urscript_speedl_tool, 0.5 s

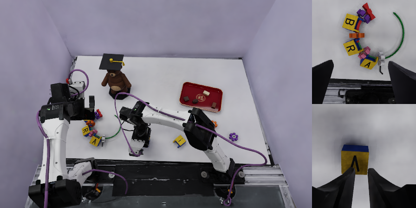R -65 898 336, -6 96 -29, -99 -2 15, 18. L -325 751 397, -1 82 57, 100 0 1, 87. Camera 949, 0 86 52, 100 0 0

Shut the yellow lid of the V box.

speedl(in_tool([0.000, 0.001, -0.003, 0.00, 0.00, 0.00]), a=5) # right
rq_move(202) # right
speedl(in_tool([0.000, 0.000, 0.000, 0.00, 0.00, 0.00]), a=5) # left
rq_move(0) # left
